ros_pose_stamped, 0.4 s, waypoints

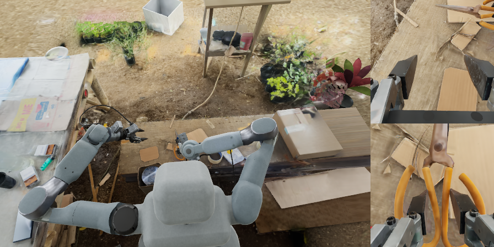R 417 -5 70, 40 15 -90, 33 -94 0, 27. L 479 208 185, 31 -62 -72, -92 -38 -6, 55. Camera -88 -4 1252, 50 -3 -86, -8 -100 -2
right_pose: {position: {x: 0.4169, y: -0.0049, z: 0.0697}, orientation: {x: -0.962, y: -0.165, z: -0.215, w: 0.039}}
right_gripper: {position: 0.0267}
left_pose: {position: {x: 0.4794, y: 0.2079, z: 0.1852}, orientation: {x: 0.765, y: -0.525, z: 0.325, w: 0.183}}
left_gripper: {position: 0.0555}

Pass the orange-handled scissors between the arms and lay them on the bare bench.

right_pose: {position: {x: 0.4600, y: 0.0062, z: 0.0898}, orientation: {x: -0.903, y: -0.370, z: -0.202, w: 0.083}}
right_gripper: {position: 0.0107}
left_pose: {position: {x: 0.5226, y: 0.1577, z: 0.1626}, orientation: {x: 0.647, y: -0.692, z: 0.231, w: 0.224}}
left_gripper: {position: 0.0548}
